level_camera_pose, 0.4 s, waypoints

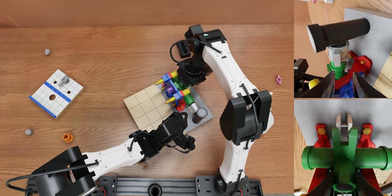R 141 753 349, -23 97 -12, 48 0 -88, 26. L 133 762 217, 59 54 60, -49 83 -27, 25. Camera 888, 0 93 36, 100 0 0
R535688337477597488548500412026 L533690304559554560451583473025

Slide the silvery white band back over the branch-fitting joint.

R535688337477597488548500412000 L536689305559552562453584474024
